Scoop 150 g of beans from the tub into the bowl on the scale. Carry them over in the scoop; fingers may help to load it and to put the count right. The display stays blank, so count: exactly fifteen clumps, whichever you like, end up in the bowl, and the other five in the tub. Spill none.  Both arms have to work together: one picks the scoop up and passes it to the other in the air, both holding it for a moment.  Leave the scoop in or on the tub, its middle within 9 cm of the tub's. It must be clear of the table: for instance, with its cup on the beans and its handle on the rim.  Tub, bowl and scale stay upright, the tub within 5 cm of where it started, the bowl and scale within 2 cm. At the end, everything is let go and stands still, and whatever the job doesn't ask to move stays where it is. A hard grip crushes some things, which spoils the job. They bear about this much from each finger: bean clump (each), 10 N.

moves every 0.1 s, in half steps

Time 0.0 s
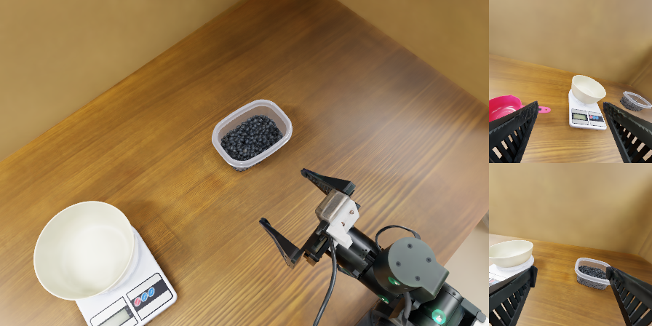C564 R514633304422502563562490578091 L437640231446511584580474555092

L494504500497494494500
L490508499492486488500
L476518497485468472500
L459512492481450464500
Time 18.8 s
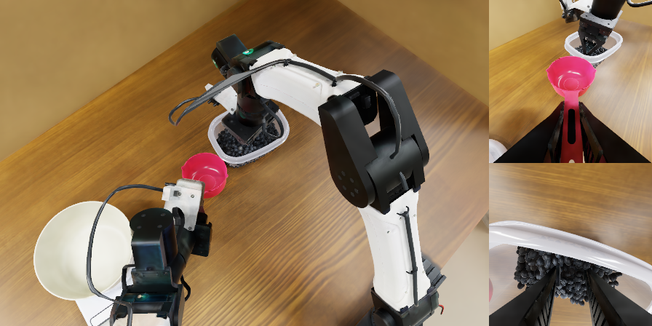C564 R499676355492600505566502575029 L478665314514556582598504480018

R511522488491542498500
R512522487491528498500
R512522487493516496500
R512522487493510496500
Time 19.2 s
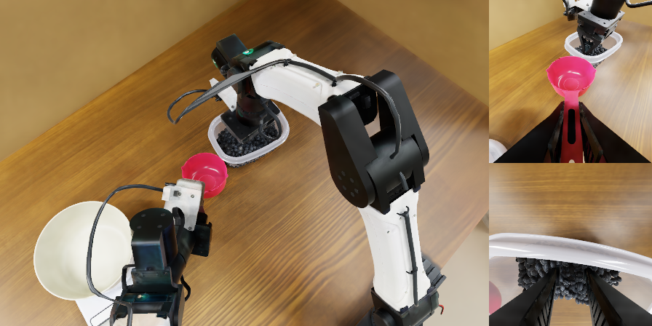C564 R499676356491599506577503564029 L478665314514556582598504480018

R512522487494508495500
R512522487494506495500
R512522487494506495500
R512522487494504495500
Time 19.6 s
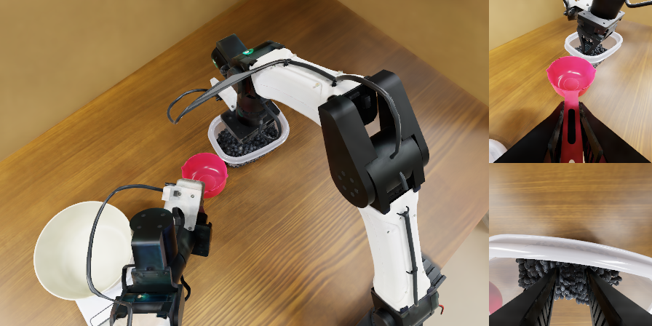C564 R499676356491599506578503563029 L478665314514556582598504480019

R512522487493504496500
R512522484493504496500
R512522487494504495500
R513522485494504495500
R513522485494504495500
R513522485494504495490
R513522485494504495490
R513524485493504493494
R516524488493504493500
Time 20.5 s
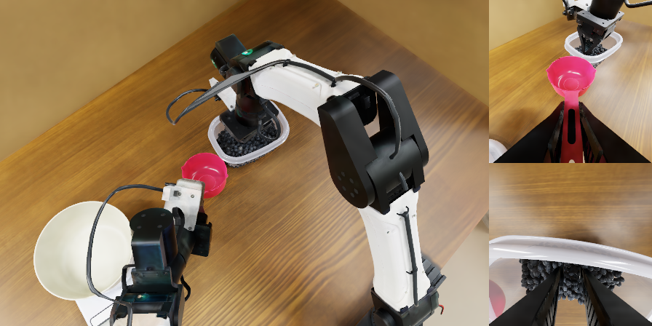C564 R498676355490599506578504562019 L478665314514556582598504480019

R516522488494504495500
R516522488494502495500
R512498492500502497500
R508472497504502501500
R507436498512502505500
R501400499517502511500
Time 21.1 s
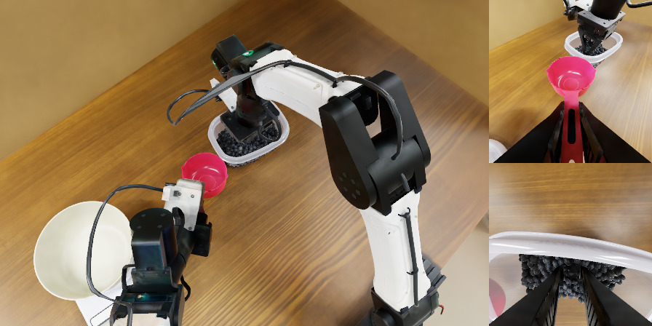C564 R499676355490599506578504562019 L478665314514556582598504480019

R502376472515498508500
R499356448513496506500
R496380442510494504500
R495416449507494501500
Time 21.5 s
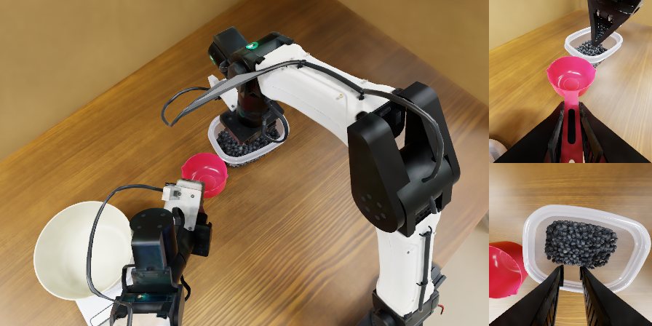C564 R499663346490599506577504564019 L478665314514556582598504480019

R500446470
R504458487
R501454499509500505500
R500452500509500505500
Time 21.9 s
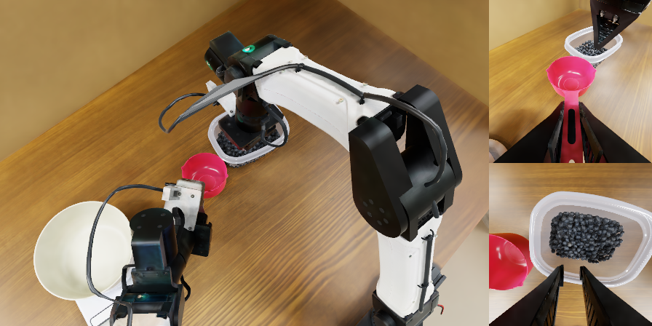C564 R499663344492600503576504564019 L478665314514556582598504480019

R500452500509500505500
R499452501510500507500
R496454504510500507500
R497464503509500505500
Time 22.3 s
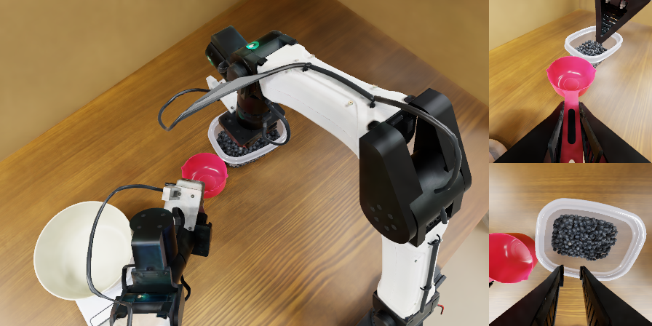C564 R499659344490599506576504564019 L478665314514556582598504480019

R499480501
R499494501
hold
hold
R502498507500506500509
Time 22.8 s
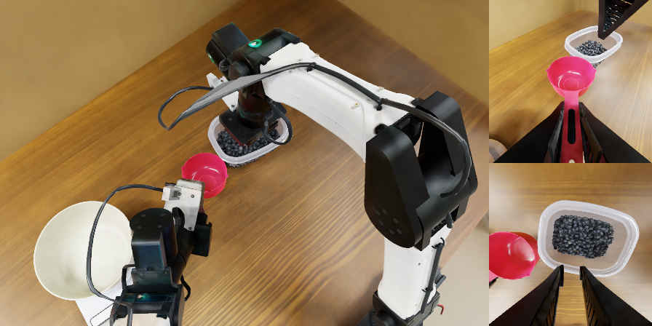C564 R500657344490599507576503564022 L478665314514556582598504480019

R506498514501510501509
R514498535502522504500
R524498551503532506500
R522498556505532507500
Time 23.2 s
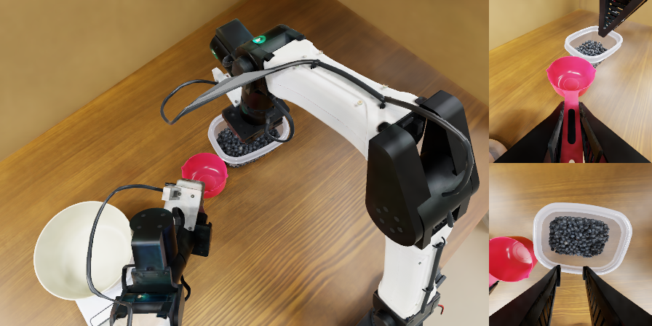C564 R501656346489599509582504557028 L478665314514556582598504480019

R519502550503528506500
R509508535502518504500
R503510527501512501500
R501512523500508500500
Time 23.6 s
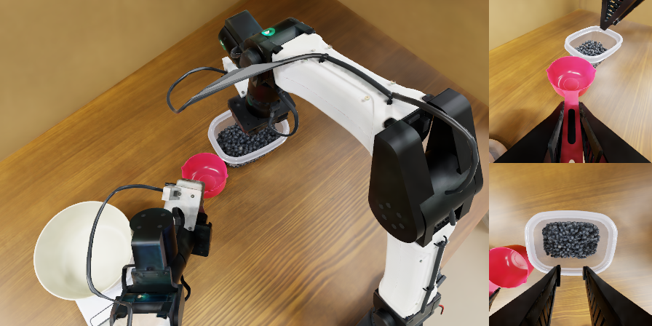C564 R503655349488599511586505551028 L478665314514556582598504480019

R501512523
R501512523
R501516520
R503514514
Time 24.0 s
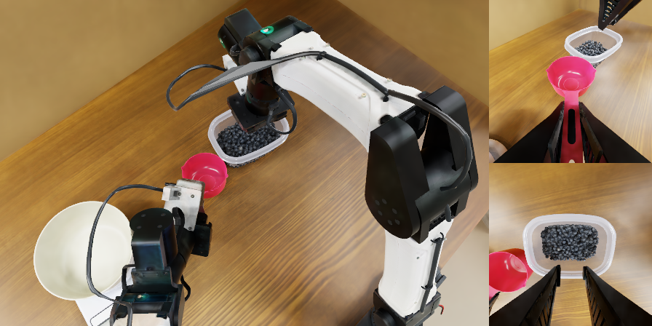C564 R503656351489599511587505549028 L478665314514556582598504480019

R503508511
R500500508
R499498504
hold
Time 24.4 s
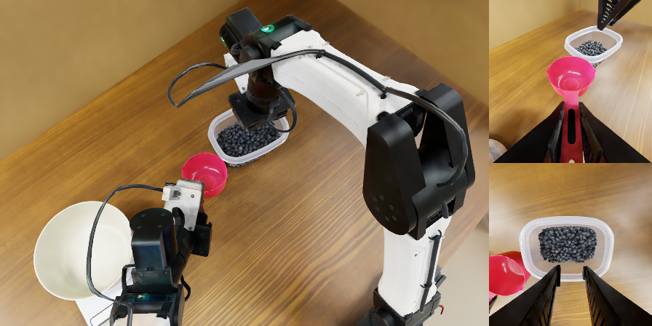C564 R503657352489599511587505548028 L478665314514556582598504480019

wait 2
R489518517503492500500
R479536535507484501500
R478560536506470497500
R486572528501456490500
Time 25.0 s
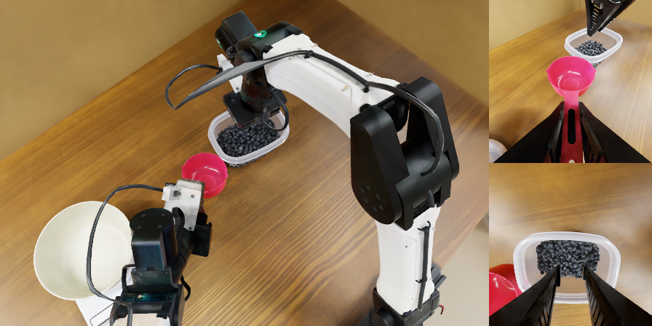C564 R500664357487598514584503554028 L478665314514556582598504480019

R496570510495464487500
R501566499491474489500
R505554491490486491500
R505548491490490491500
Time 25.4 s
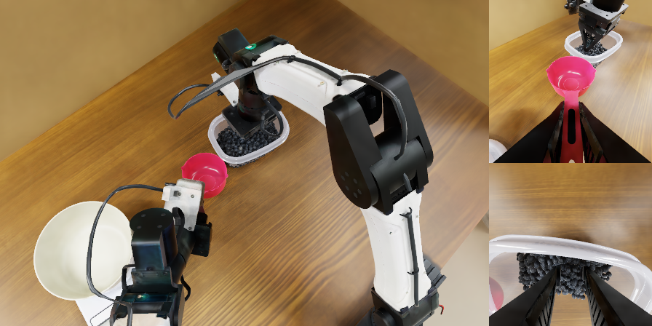C564 R500674357491599508578502563028 L478665314514556582598504480019

R505538491491502495500
R507534490490514496500
R508532488490548499500
R509532487487578502500
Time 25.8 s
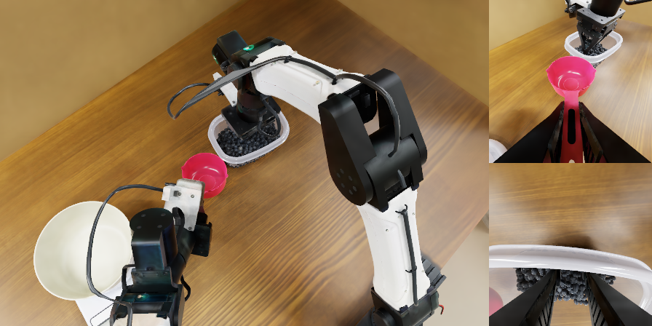C564 R499676358492599507584503554028 L478665314514556582598504480019

R509530487490544499500
R509528487491500495500
R509528487493482493500
R509528487493482493500
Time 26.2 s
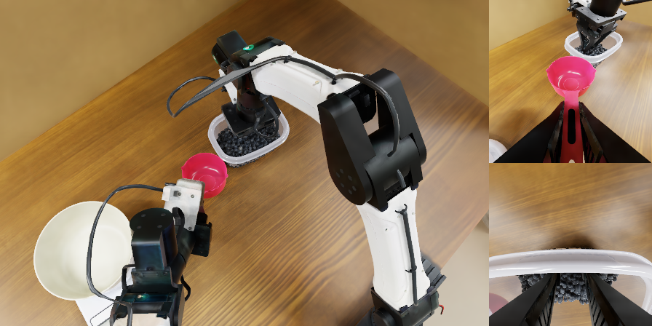C564 R499676358491599507589504546028 L478665314514556582598504480019

R511528485493488493500
R511528485493492493500
R511528485493494493500
R511528485493494493500
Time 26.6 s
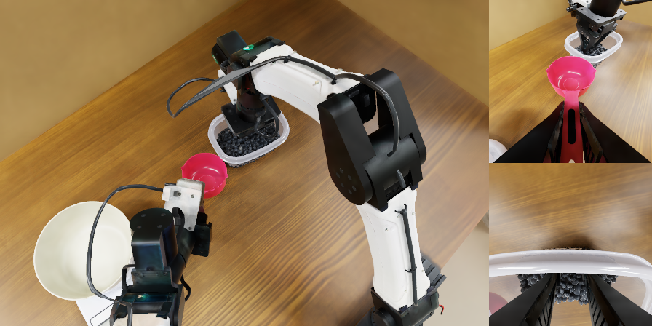C564 R499676358491599507588504548028 L478665314514556582598504480019

R511526485491496495500
R509526487493498496500
R509526487493498496500
R511526485491498495500
R511526485493498496500
